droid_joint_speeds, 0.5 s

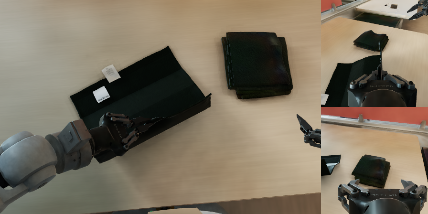R joints -121 73 71 135 19 -31 -37, 298 -350 180, 79 19 -58, 24 -97 1, 102. L joints 64 -21 15 -132 -42 24 8, 301 21 159, 33 -75 -58, -91 -41 0, 8. Camera 91 17 1017, 27 -2 -96, -9 -100 0

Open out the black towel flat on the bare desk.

[0.00, 0.00, 0.00, 0.00, 0.00, 0.00, 0.00, 0.00, 0.19, -0.15, 0.22, 0.09, 0.33, -0.14, -0.16, 1.00]
